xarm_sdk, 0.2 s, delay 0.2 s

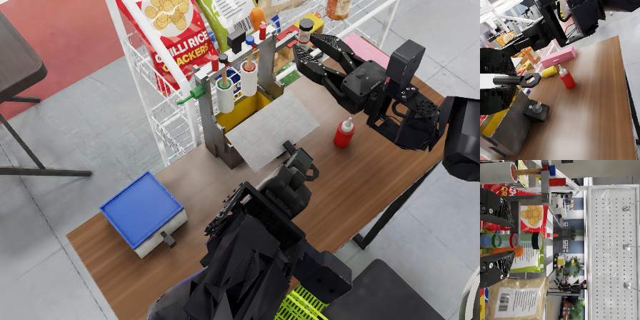R 530 -145 215, 100 2 1, 2 -100 0, 37. L 366 37 209, 38 -74 -56, 21 66 -72, 13. Camera 178 310 774, 38 -31 -87, -65 -76 -1
right.set_servo_cartesian([530.3, -144.5, 214.9, 36.0, -89.6, 145.0])
right.set_gripper_position(333)
left.set_servo_cartesian([365.6, 36.9, 208.8, -127.7, 23.7, -170.1])
left.set_gripper_position(119)

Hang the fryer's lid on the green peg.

right.set_servo_cartesian([529.7, -146.9, 213.8, 75.0, -89.6, 106.0])
right.set_gripper_position(346)
left.set_servo_cartesian([427.6, 130.8, 264.7, -115.5, 12.2, -154.8])
left.set_gripper_position(0)
